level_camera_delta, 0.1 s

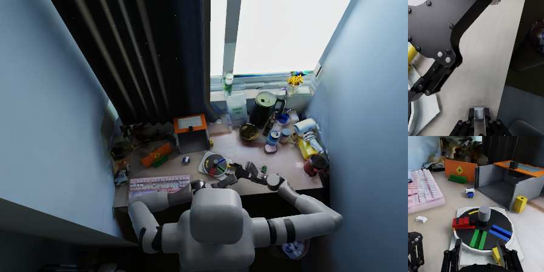R 121 1271 501, -88 28 39, 41 0 91, 57. L 103 1320 390, 53 82 23, 40 0 -92, 15. Camera 1335, -2 87 50, 100 2 0

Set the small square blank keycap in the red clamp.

R500500500500500500501 L497490501500497499496
